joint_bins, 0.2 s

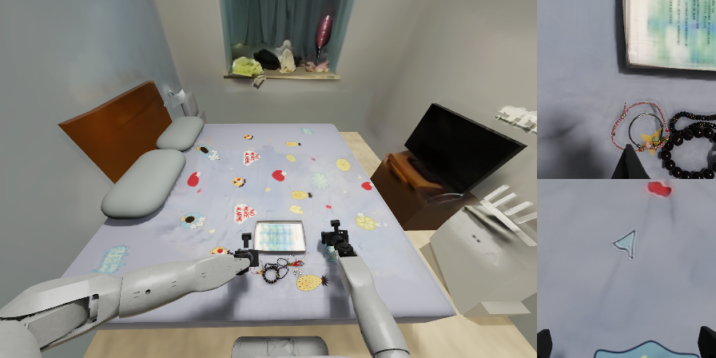R joints 3 -7 0 77 0 -22 -2, 601 -299 88, 79 -9 -61, -1 -99 14, 89. L joints 41 50 -90 -104 104 7 -52, 450 146 142, 42 -7 -90, 1 -100 8, 0. Torso joints -311. Base. Camera 155 62 952, 71 0 -70, 0 -100 0

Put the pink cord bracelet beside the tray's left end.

128 128 128 128 128 128 128 252 127 127 132 131 141 126 126 59 128 128 128 128
